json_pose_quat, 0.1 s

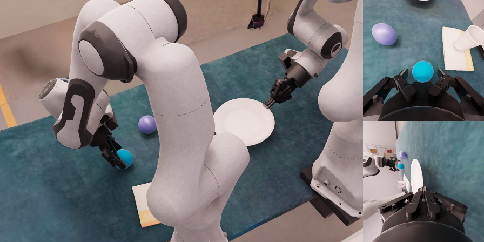R 309 -232 71, -4 84 -54, 2 -54 -84, 2. L 376 289 42, -26 -43 -87, -96 22 18, 85. Camera -459 564 1118, 59 -35 -73, -51 -86 0
{"right": {"position": [0.309, -0.232, 0.071], "rotation": [0.477, -0.878, -0.019, 0.015], "gripper": 0.002}, "left": {"position": [0.376, 0.289, 0.042], "rotation": [0.245, 0.618, -0.742, 0.086], "gripper": 0.085}}

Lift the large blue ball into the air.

{"right": {"position": [0.295, -0.259, 0.072], "rotation": [0.481, -0.876, -0.028, 0.017], "gripper": 0.000}, "left": {"position": [0.373, 0.285, 0.034], "rotation": [0.242, 0.619, -0.742, 0.088], "gripper": 0.081}}
